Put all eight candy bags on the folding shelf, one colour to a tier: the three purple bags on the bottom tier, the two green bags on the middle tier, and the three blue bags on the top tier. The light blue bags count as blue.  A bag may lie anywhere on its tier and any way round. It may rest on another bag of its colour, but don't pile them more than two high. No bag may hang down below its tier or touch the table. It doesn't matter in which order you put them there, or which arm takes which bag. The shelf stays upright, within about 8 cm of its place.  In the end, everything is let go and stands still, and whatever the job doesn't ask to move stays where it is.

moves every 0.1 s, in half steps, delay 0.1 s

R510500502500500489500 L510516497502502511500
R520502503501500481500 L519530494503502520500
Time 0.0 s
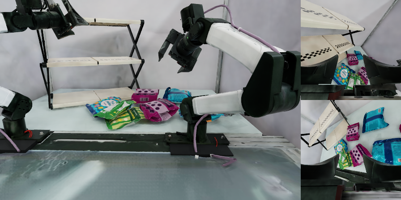C516 R522521448476534591585552503084 L428484470540486591581459458085

R533502504500498466500 L530552488506504534500
R543498505501496458500 L533562485510504547500
R548492503502494449500 L529566485515502552500
R550486504503490446500 L523562485519502556500
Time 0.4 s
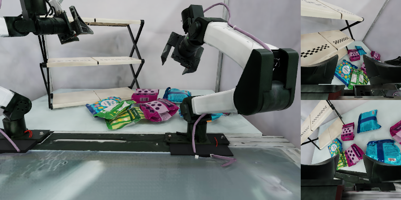C516 R527523449483539591592540500084 L434493467547493588583471453085

R549484501502488443500 L519560484522502555500
R551484502503488441500 L519558484524502556500
R552484503501488441500 L516556480527502555500
R554484503501486441500 L514554480527502555500
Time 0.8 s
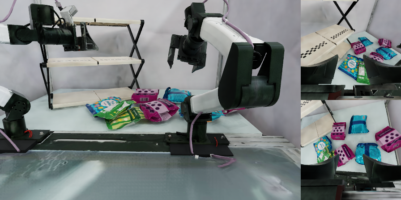C516 R535524450493544590599515501084 L440506463554502584584498446085

R556482504501488441500 L512556479527502553500
R557482507499486440500 L510554480527502553500
R554482505499484440500 L508556479528504551500
R555478508499484440500 L506554479528504551500
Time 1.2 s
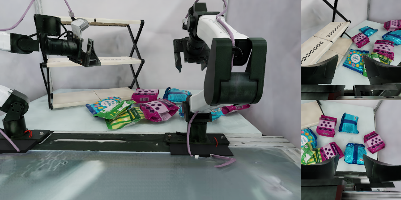C516 R543525450503547588599489503084 L444518458558510581577526442085

R557478507499486440500 L505554476528504551500
R557478508499486440500 L503554474529506549500
R558478511499486440500 L502554473529506549500
R559478514499486440500 L499556474527506548500
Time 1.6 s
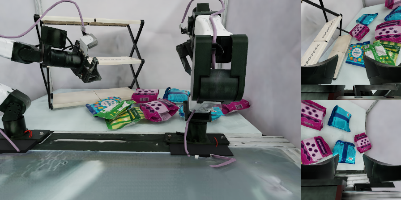C516 R552525450512549586593463508084 L447530452561518577561552440085

R558482515497486439500 L501554475527506547500
R558486515495486438500 L499552474527506547500
R558488515495486438500 L499554474526508546500
R560486516495486438500 L497554473526508546500
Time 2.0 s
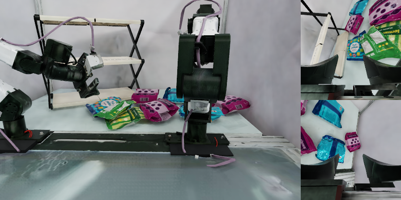C516 R561525450522548585579440513084 L448542445561527574538572442085

R560484516495486438500 L497556473526510544500
R560480516495486438500 L497556473525510541500
R558478517495486440500 L498558476525512541500
R556476517495486440500 L500556478525512541500
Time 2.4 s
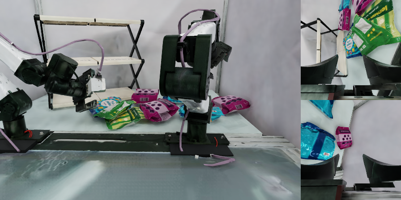C516 R570526450532546583560423520084 L449555439560536571511584448085

R547476518496486447500 L502552484523512536500
R539478517498488454500 L503546486520512531500
R530478516499490463500 L505534493517510523500
R520478516502492473500 L505514498513504511500
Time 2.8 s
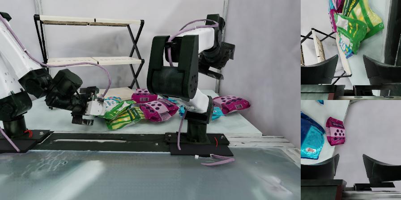C516 R577526451539542582541413526084 L448566436557544569486588455085

R512480513503494482500 L507506503511502506500
R507482511504494489500 L509506505510502502500
R504486508505496493500 L508508507509502504500
R504488508504498495500 L506510507507502503500
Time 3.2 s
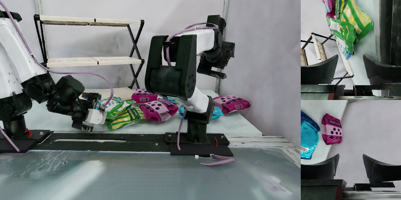C516 R579524452540540582534410528084 L449570435557546569478589459085

R502490507504498495500 L509506505506502500500
R502490507504498495500 L509506504506502500500
R504490508 L505512504505502504500
R504490506 L503516503502504505500
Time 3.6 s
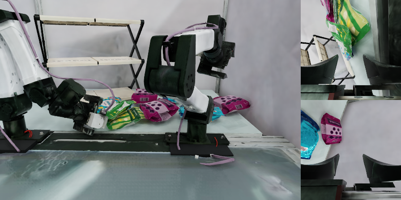C516 R579524452540540582533410528084 L450571435557544569476590463084

R504490506 L499516502500504506500
R504492506 L496514500
R502492507 L493514502496502505500
R502492507 L493514502496500505500
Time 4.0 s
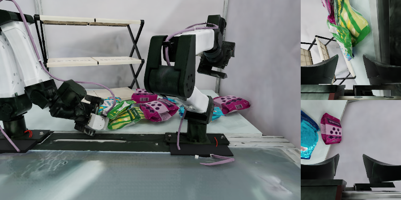C516 R579524452540540582533410528084 L451571436557542570475591466084

R502490505 L493514502496502505500
R502490505 L493514502496500505500
R502490505 L493514502496500505500
R502490505 L493514502496500505500
R502492505 L493514502496500505500
R502490505 L493514502496500505500
R502490505 L493514502496500505500
R502490505 L494514500496502505500
R502490505 L494514500496502505500
R502490505 L494514500496502505500
R502492505 L494514500496502505500
R502494505 L494514500496502505500
R501496503 L494514500496502505500
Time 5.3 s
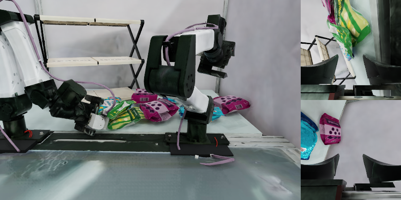C516 R579523452541538583532409527084 L451571436557542570475591465084

L494514500496502505500
L494514500496502505500
L494514500496502505500
L504514512499502504500
L514514526502502501500
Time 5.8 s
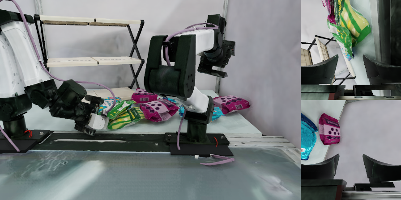C516 R579523452541538583531409526084 L451571436557542570476591465084

L525512537503504499500
L530512539504506500500
L533512532502508501500
L534512523502510501500
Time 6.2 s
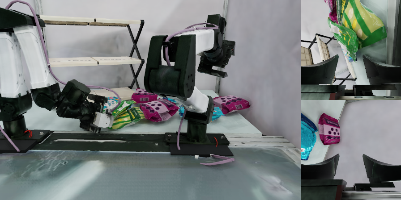C516 R579523452541538583531409526084 L454571442556538574479593468083

L528514511497512501460
L521514501497512503460
L517506496497508501460
L514492497500504496460
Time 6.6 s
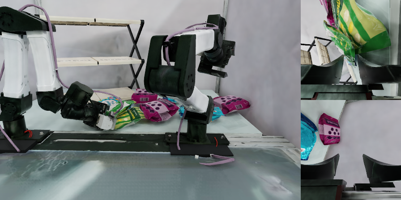C516 R579523452541538583531409526084 L456574445558540572476592468044

L513492499500502496460
L511494498500504500473
L508500496499504502482
L508500496499504502482
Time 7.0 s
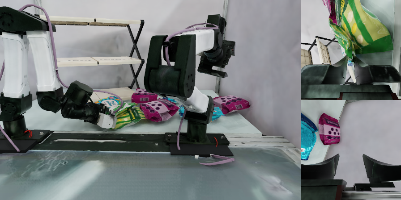C516 R579523452541538583531409526084 L456573445558538572478592469019

L508498496499504502482
L506476496500500500490
L504454495503498499490
L504420501506492496490
L507392511511486489490
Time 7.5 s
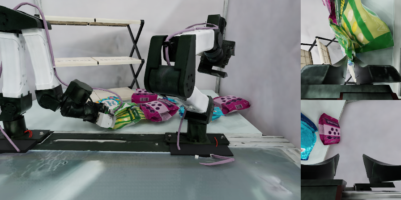C516 R579523452541538583531409526084 L455572445558540571476592469019

L509370522516478485490
L504360534521470484490
L498396529519474490490
L494430521515480495490
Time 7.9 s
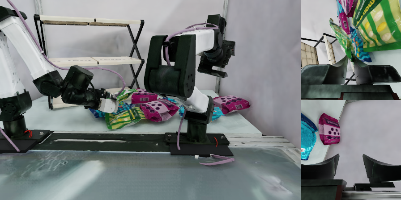C516 R579523452541538583531409526084 L458557446556534576483594471018

L490458515510486495490
L493462512508488495490
L498458512510490491490
L500456513509490488490
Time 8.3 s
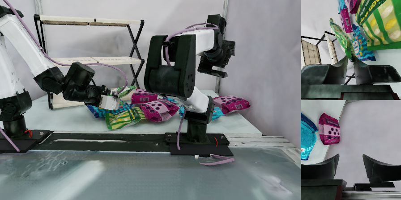C516 R579523452541538583531409526084 L457556447553534578481594472018

L502456511509490488490
L502456511509490488490
L502456511509490486490
L502456511509490486490
L502454511509490486490
L502456511507490486490
L502456511507490486490
L502456511507490486490
L502454511507490486490
L502456511509490486490
